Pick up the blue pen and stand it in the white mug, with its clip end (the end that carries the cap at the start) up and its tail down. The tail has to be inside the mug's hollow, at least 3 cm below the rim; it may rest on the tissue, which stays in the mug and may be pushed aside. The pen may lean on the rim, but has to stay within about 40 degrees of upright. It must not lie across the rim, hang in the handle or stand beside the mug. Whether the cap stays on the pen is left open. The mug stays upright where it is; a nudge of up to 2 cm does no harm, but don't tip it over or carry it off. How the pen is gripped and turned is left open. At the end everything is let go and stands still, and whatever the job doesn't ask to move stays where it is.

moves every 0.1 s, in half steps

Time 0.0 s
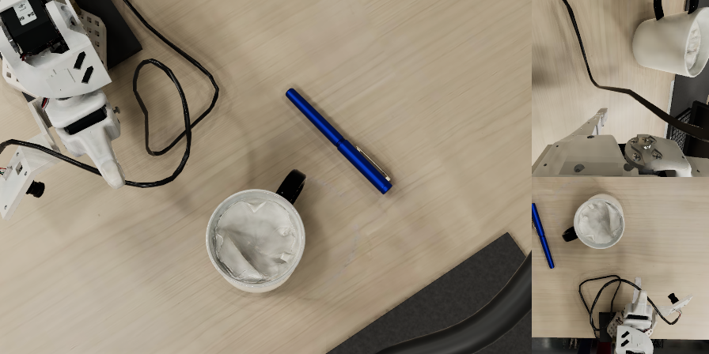C576 R468660288529578445459562567114

R514496507500480507460
R526494515501460517460
R541490522502440526460
R550486526502430530460
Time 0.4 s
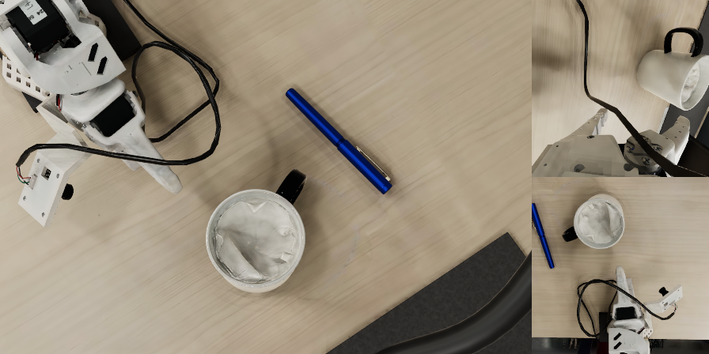C576 R475659291534583457433554551065

R556484527500424529470
R561484528499424531484
R565486528502426530500
R567488525500428529500
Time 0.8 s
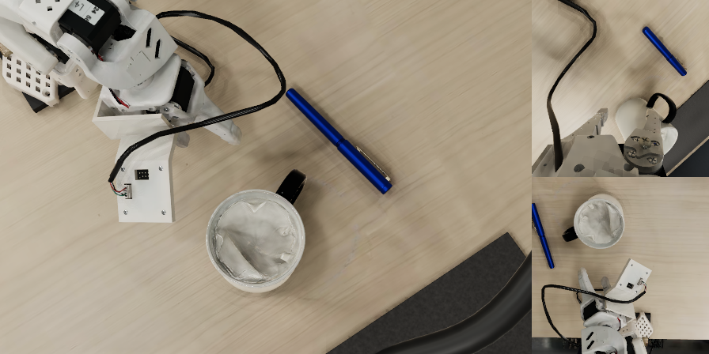C576 R488655297534591476407536506042

R578496527499426531500
R586504530501426532500
R596522522501428532500
R605534514499430531500
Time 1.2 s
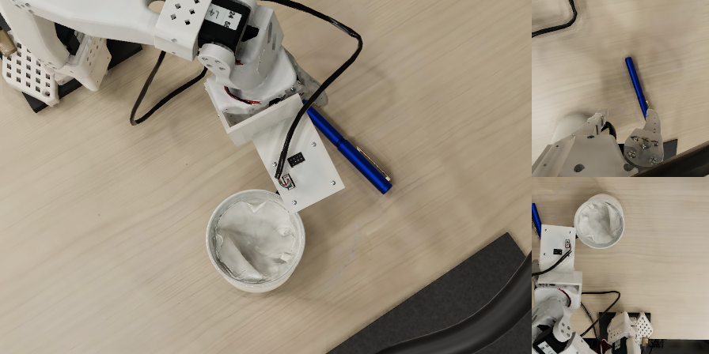C576 R508657302520598492411514456042

R592546496497446519500
R579552478496460507500
R550546471496474502500
R531532468495486497500
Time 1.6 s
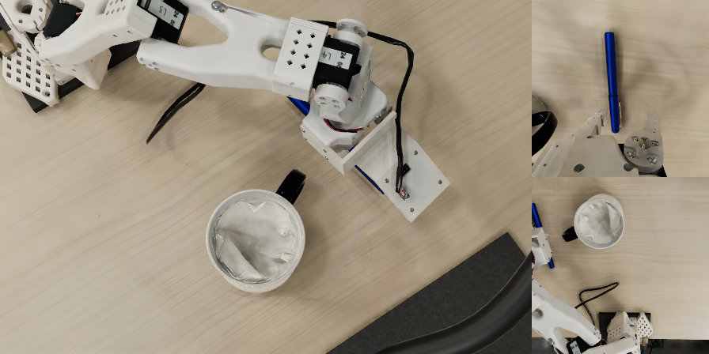C576 R523667300517598493426508434042

R512516479497494498500
R497510491
R494506494
R496506495
R495506497
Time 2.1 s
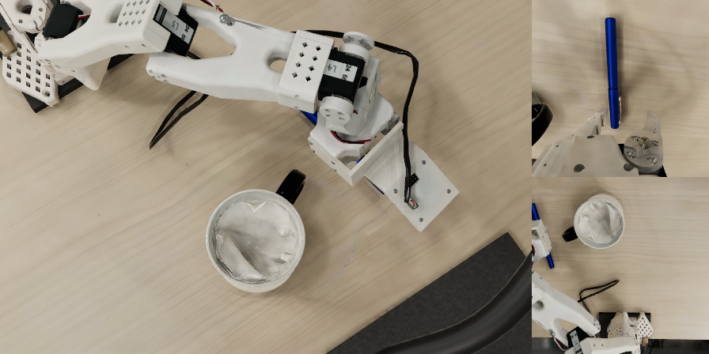C576 R524668298518598493426508433042

R495504497
R495504497
R497504498
hold
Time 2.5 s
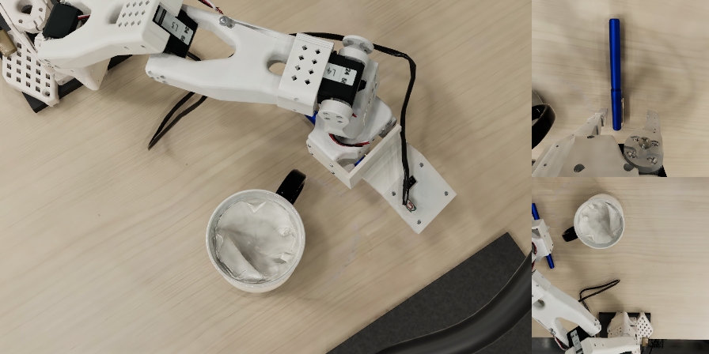C576 R523668298516598493427507433042

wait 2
R498510499
R501520498
R502520501
R502518504
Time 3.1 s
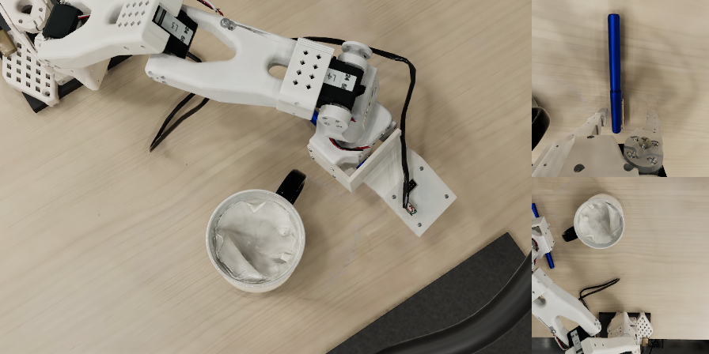C576 R524671297518598492427508432042

R501518506
R501516506
R501510506500500500460
R501506503500500500460
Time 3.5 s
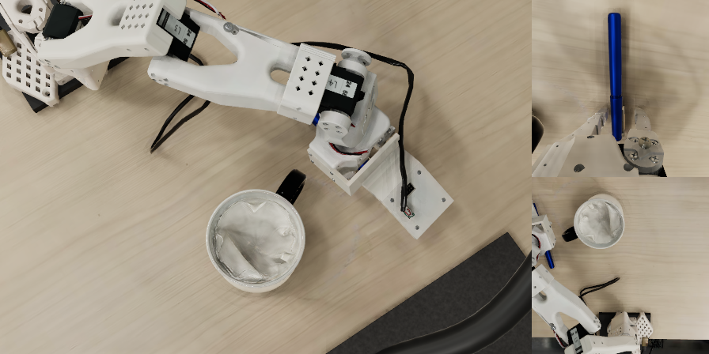C576 R524673298517598493427508432021

R501504503502500501470
R502502504500500500487
R502502504500500500487
R499504504502500501487
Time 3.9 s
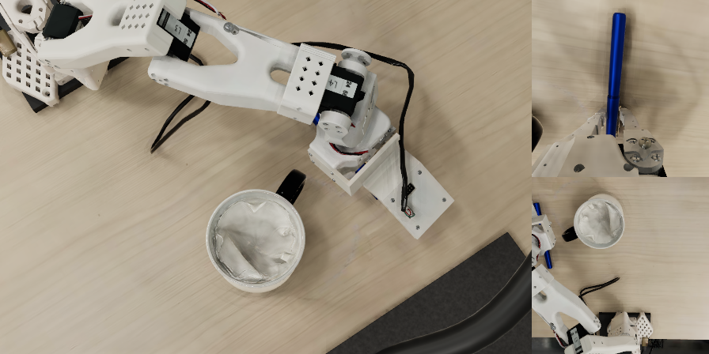C576 R524673297518598493427508432013

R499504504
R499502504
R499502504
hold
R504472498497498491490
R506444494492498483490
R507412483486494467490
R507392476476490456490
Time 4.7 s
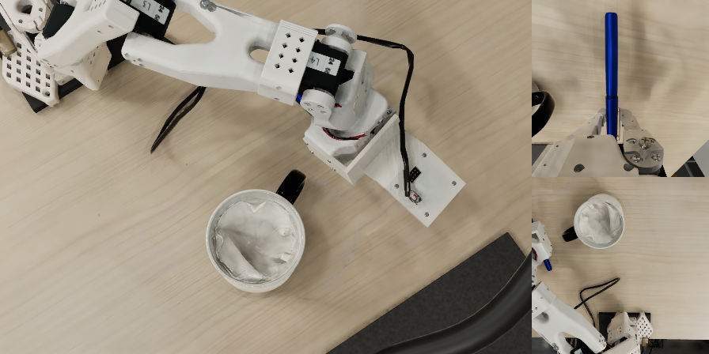C576 R525661296534593486431515429006

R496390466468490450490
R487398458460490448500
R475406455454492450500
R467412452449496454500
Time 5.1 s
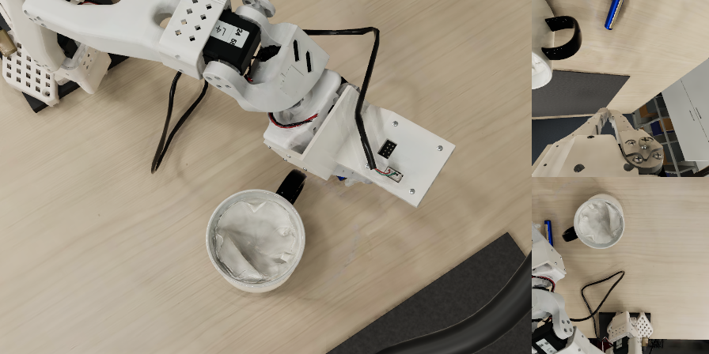C576 R523639288568565465444515419000

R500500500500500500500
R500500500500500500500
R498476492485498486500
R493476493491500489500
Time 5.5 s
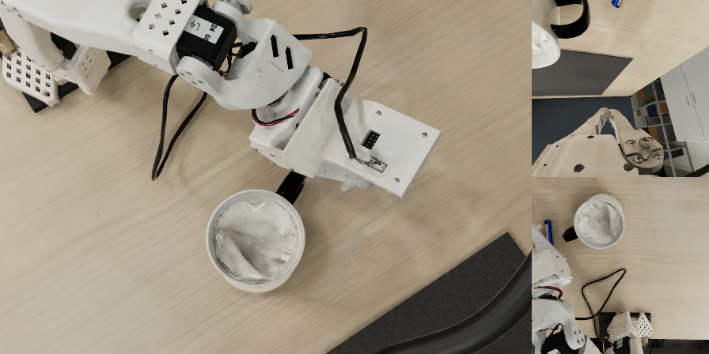C576 R522636287571560463445514418000

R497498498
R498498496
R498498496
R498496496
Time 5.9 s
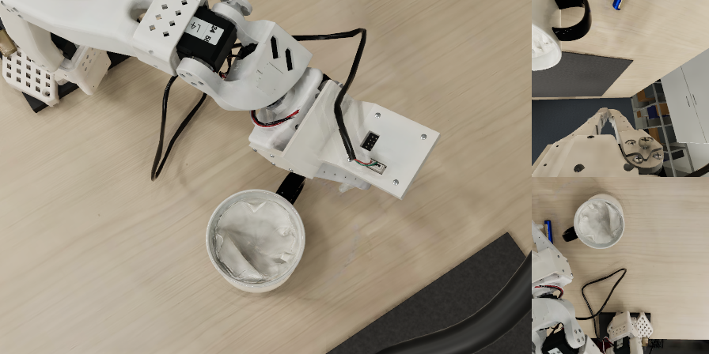C576 R522636287571560463445514418000

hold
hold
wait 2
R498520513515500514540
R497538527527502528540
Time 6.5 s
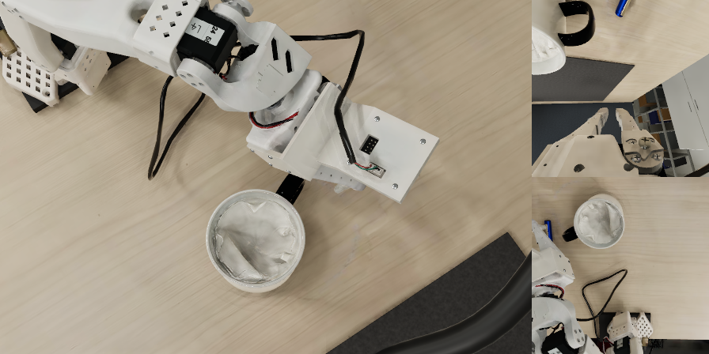C576 R521639287566567465443513419019

R496560546539504540532
R496572560545506551513
R490580558544512557500
R486578553536516557500
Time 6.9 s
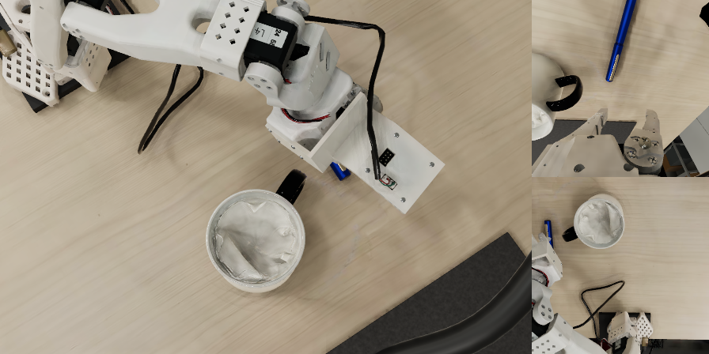C576 R518655297532594486431513428041

R481572540530520553500
R480562527521524545500
R483548515514520533500
R485536512510516525500
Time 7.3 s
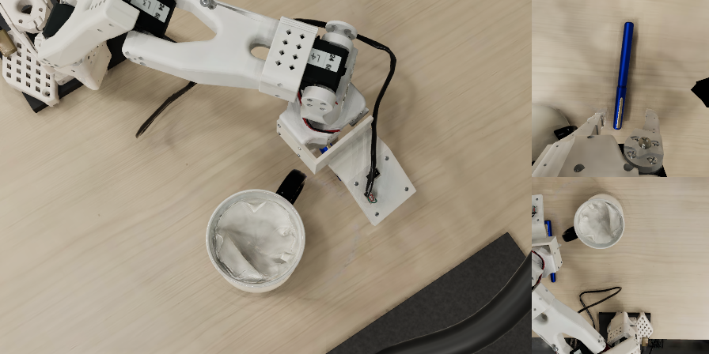C576 R514667301501600498419500441041

R493516507504510512500
R499504504
R502500504
R499502504
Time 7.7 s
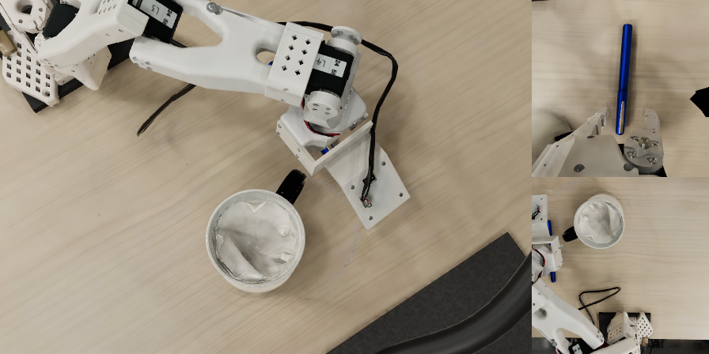C576 R514668301498600499418498443041

R499502504
R498502506
R499502504
hold
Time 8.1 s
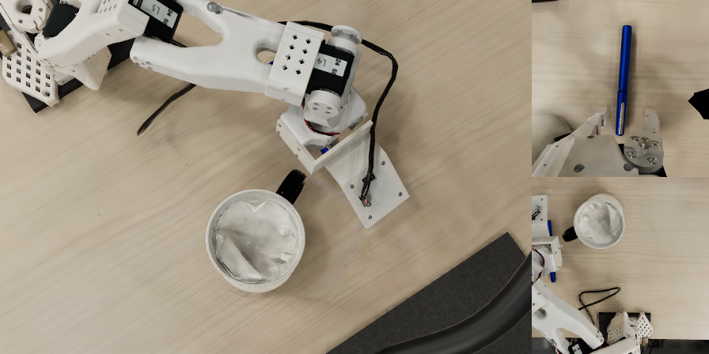C576 R513668302498600499418498443041

hold
hold
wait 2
R502510504
R504522508501500503500
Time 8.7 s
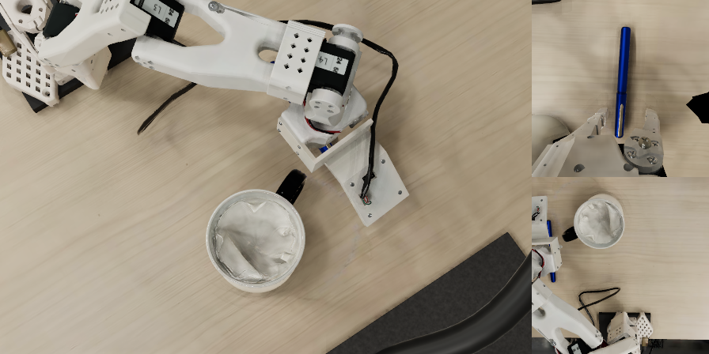C576 R513669303496600500418497443041

R504524505
R503522502
R504514501
R502512501
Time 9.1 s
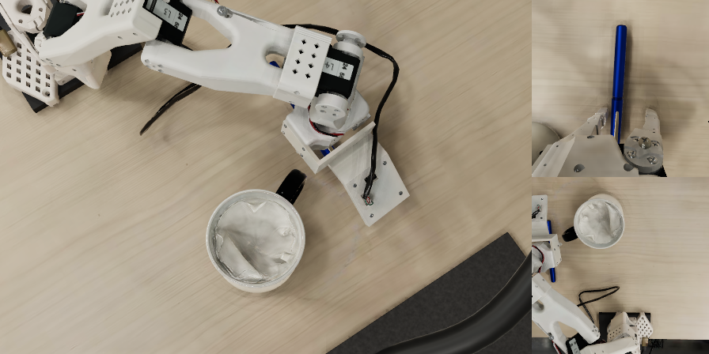C576 R514673303496600500418497443041

R500508500501500503460
R498508499501500503460
R498506499500500500471
R498504499500500500488
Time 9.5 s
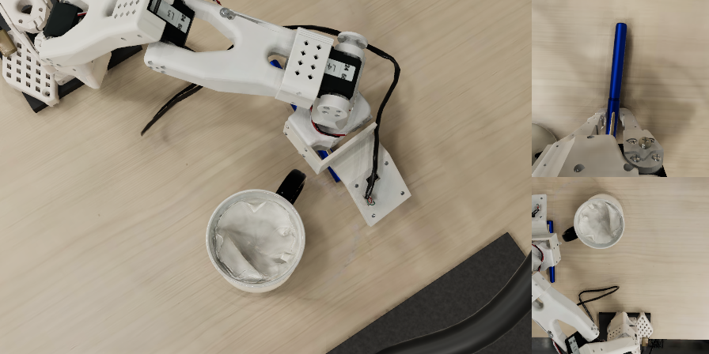C576 R515674303496600500418497443013

R496504499501500503488
R498502499501500503488
R497504501
R498504499
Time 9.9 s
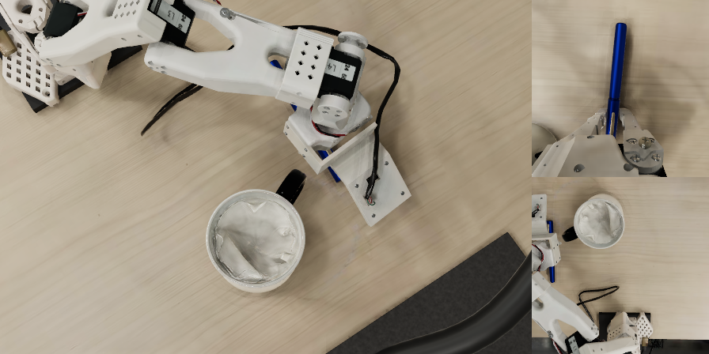C576 R515674303496600500418497443013

hold
R500490500498500496490
R503478502498500492490
R506458499495498485490
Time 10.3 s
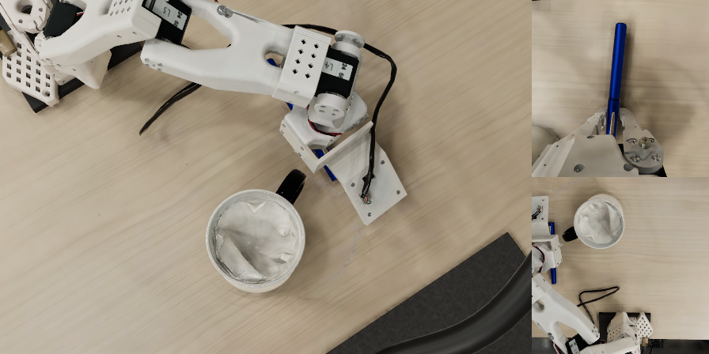C576 R514672304497600499418497443013

R513438494492496473490
R514422490486492462490
R510414488484488458490
R507404478477480451490
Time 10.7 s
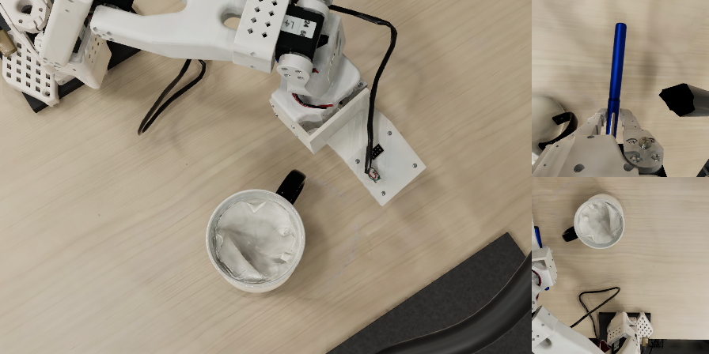C576 R517657302524597491424513436013

R504402469471478450490
R499406461465482451490
R495414461461484453490
R488418453455488456490
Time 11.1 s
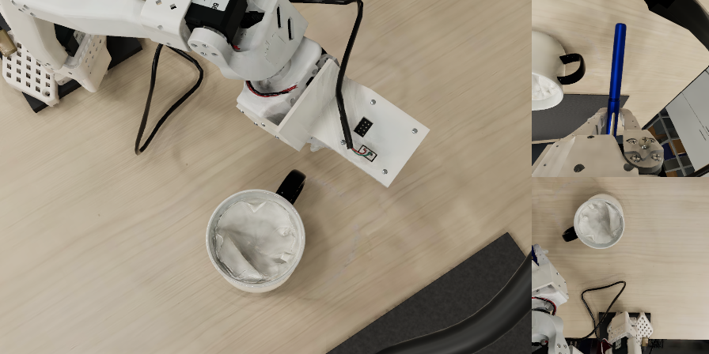C576 R516639295557578474440518422013

R482422447450492460490
R475432440445498466490
R468438436443504470490
R461456436449512476490
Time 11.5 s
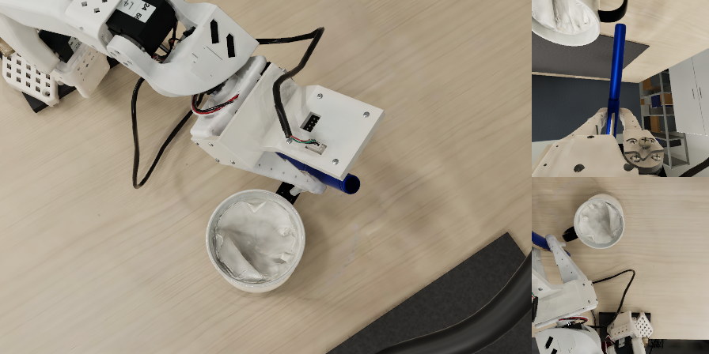C576 R512626282572548450442501418013

R455470437454518479490
R459488449467518488490
R465498462478516493490
R482496481489508495490
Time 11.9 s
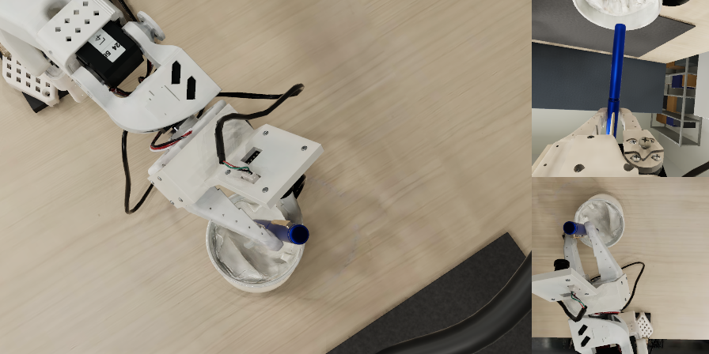C576 R505626272568532434433491426013

R492490495493502496490
R497486501493500496490
R497488501
R496486499
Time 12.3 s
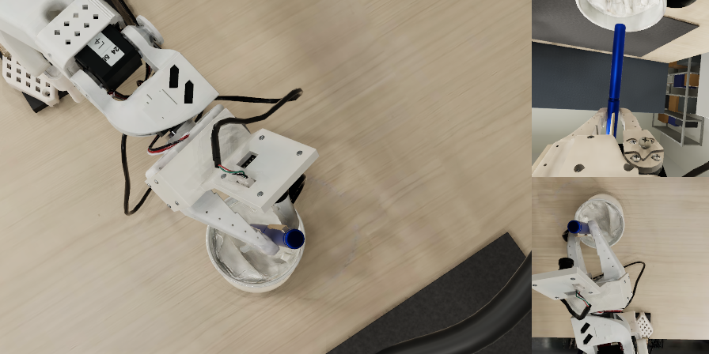C576 R505626272568531434433491427013

R496486499
R498492499
R498492499
R498496499
